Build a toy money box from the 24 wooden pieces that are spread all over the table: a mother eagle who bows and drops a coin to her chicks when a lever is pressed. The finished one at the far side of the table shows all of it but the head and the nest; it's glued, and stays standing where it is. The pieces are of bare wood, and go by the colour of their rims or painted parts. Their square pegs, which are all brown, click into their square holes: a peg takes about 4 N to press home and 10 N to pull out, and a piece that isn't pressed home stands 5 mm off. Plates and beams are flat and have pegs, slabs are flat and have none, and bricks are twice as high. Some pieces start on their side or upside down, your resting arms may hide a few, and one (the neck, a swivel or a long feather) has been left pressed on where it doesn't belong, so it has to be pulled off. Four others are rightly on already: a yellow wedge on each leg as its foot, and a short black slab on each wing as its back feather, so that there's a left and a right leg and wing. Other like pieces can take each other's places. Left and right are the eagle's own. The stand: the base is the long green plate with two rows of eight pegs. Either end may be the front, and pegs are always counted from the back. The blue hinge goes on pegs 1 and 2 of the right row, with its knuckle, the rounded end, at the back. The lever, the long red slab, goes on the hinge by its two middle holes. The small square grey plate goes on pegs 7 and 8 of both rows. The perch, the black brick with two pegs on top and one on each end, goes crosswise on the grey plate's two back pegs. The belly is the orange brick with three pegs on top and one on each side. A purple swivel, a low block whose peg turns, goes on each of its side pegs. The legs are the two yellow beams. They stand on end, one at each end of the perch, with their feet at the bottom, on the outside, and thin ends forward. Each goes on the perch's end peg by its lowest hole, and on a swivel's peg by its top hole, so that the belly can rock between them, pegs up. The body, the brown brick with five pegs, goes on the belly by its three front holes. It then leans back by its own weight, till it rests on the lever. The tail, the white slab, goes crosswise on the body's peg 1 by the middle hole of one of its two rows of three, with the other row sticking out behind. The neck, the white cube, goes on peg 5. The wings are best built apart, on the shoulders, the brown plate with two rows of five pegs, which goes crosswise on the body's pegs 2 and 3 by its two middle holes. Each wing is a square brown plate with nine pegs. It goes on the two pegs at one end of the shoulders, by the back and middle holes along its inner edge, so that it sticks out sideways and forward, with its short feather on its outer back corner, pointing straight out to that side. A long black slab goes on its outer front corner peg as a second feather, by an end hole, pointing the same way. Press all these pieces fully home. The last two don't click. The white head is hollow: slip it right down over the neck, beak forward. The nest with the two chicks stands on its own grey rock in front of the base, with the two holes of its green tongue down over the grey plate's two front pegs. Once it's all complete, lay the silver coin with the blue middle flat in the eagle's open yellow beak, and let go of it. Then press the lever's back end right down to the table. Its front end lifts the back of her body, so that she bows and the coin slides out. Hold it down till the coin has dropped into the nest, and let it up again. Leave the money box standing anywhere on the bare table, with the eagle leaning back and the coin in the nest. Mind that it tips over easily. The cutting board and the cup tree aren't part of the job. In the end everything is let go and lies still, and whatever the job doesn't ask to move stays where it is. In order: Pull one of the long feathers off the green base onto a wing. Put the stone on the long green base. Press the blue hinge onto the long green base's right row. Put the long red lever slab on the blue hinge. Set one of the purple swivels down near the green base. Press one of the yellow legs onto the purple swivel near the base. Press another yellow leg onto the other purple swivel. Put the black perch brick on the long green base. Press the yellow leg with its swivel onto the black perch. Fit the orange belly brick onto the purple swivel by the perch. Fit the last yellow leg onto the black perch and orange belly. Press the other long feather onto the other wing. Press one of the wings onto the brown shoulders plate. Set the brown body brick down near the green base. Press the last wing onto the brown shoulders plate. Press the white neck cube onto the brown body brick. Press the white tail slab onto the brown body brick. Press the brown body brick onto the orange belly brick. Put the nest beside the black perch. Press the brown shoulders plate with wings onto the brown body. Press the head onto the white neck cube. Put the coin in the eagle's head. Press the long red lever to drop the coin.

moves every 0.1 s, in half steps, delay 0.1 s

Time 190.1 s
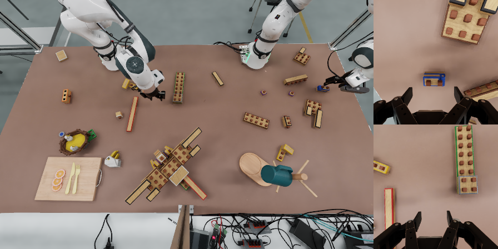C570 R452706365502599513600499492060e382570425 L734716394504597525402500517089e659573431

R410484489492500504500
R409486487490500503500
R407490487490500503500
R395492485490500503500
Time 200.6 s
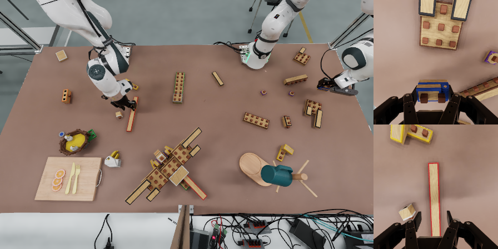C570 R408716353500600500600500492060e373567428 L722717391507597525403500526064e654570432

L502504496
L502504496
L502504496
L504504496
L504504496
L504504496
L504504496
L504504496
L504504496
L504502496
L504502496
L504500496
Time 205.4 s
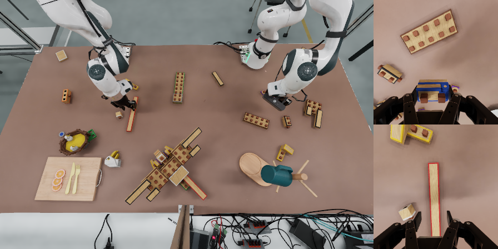C570 R408716353500600500600500492060e373567428 L628707362516597517431499572064e625564440

L432484531500506496490
L430484530502508496490
L420484530502510496490
L437482527500506496490
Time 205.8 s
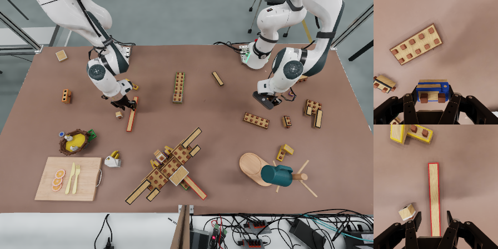C570 R408716353500600500600500492060e373567428 L616707363517597516435499576064e623564441

L431482524500506496490
L429484524500508496490
L419484526500510496490
L435486525502506496490
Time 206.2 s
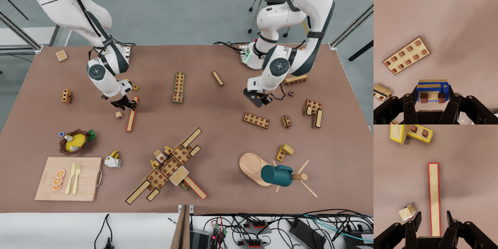C570 R408716353500600500600500492060e373567428 L605707365519597515440500580064e621564442

L431490526502506496490
L426492528502506498490
L416496530504508498490
L433498527504506498490
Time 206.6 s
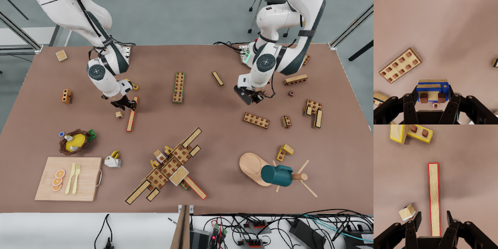C570 R408716353500600500600500492060e373567428 L595706367520597512445501583064e619564442

L428500528504506498490
L424500530504508498490
L416502534504508498490
L432500531504506496490
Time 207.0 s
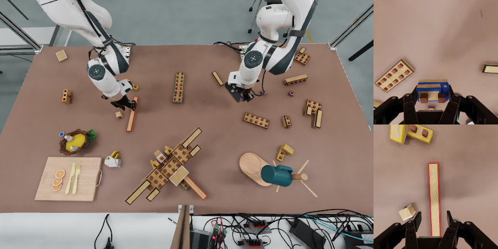C570 R408716353500600500600500492060e373567428 L584706369521597511450501586064e618564441

L430500532504506496490
L430502532504508496490
L422502534502510496490
L439502527502508494490
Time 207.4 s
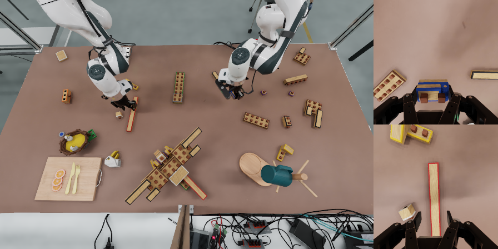C570 R408716353500600500600500492060e373567428 L570706374520597511455500589064e616565439

L436502529502510494490
L436502529500510494490
L426504532500512494490
L443502527500510494490
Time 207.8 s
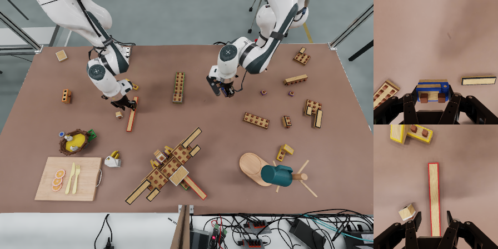C570 R408716353500600500600500492060e373567428 L560706378520597510459499591064e614566436

L440502531500510494490
L436502533500512494490
L428504536500512494490
L442502531500510494490
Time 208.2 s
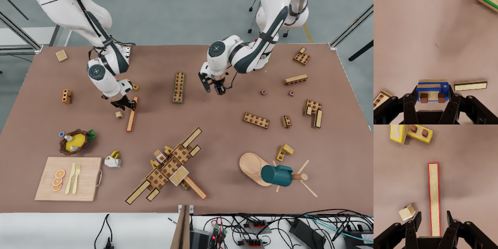C570 R408716353500600500600500492060e373567428 L548707383521597509466499594064e611568431

L440504535500510494490
L438504535498510494490
L430504540498512494490
L442502533498510494490
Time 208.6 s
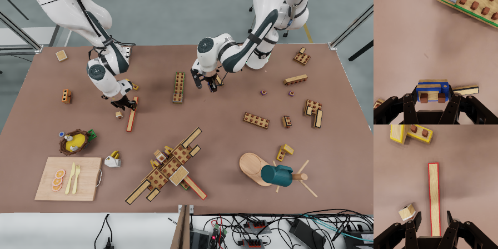C570 R408716353500600500600500492060e373567428 L538708389522597508471499596064e608570427

L440502537498510494490
L438502539498512494490
L430502542498512494490
L444500535498510496490
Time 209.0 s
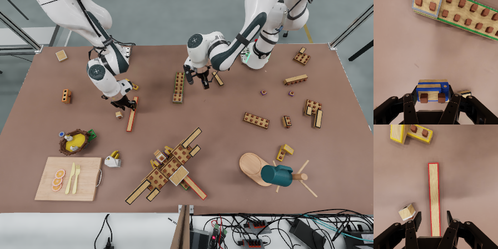C570 R408716353500600500600500492060e373567428 L528709395523597507478499597064e604573423

L440500539498510496490
L438500541498512496490
L432500547496512496490
L444500537496510496490
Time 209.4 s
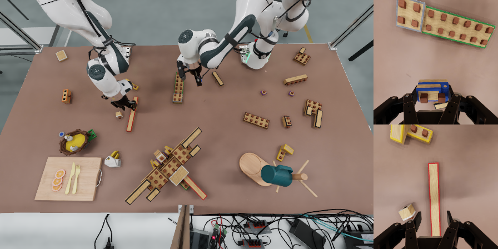C570 R408716353500600500600500492060e373567428 L518710401523597505484498599064e599576420

L442502541496510496490
L440502543498512496490
L432502547498512496490
L444500537498510496490
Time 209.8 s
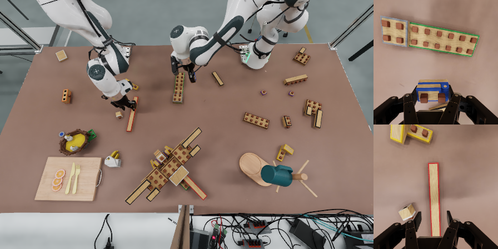C570 R408716353500600500600500492060e373567428 L509711409523597504490498599064e593580419

L442504539496510496490
L440506541496510496490
L432508547496512496490
L444504537496510496490
